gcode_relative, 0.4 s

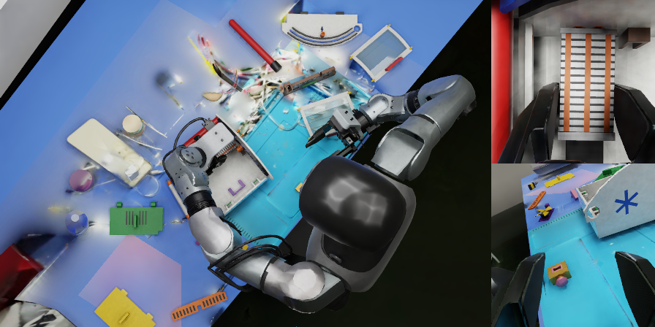R 119 -122 82, 37 91 -18, 86 -41 -30, 52. L 317 -14 33, -15 -49 -86, -95 30 -1, 38. Camera 130 154 1206, 10 -15 -98, -84 -55 0

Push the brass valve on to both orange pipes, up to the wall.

T1 G91 G1 X-10.0 Y8.3 Z-16.2 A-5.9 B-2.7 C4.8 S50.1
T2 G91 G1 X0.0 Y0.0 Z0.0 A0.0 B0.0 C0.0 S0.0
